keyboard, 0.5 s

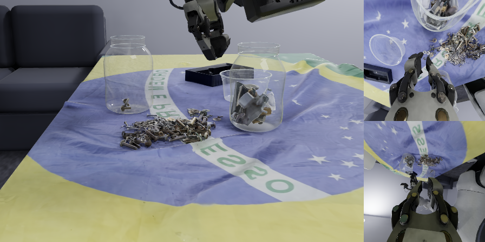R 37 23 522, -1 79 61, -93 21 -29, 13. L 64 138 917, 27 96 -11, -59 8 -80, 6. Camera 266, 0 29 96, 100 0 0

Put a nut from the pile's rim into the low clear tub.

L> d43 f6 w52 k5 q20 l3 x6
